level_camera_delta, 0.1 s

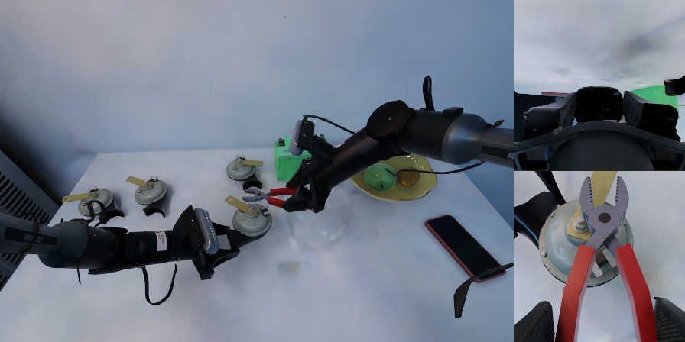R 54 387 306, -62 78 7, 21 8 97, 50. L -79 477 252, 78 54 33, -41 4 91, 53. Camera 548, -3 72 70, 100 4 0

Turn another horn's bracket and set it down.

R499492512497519486498 L500500500500500500459
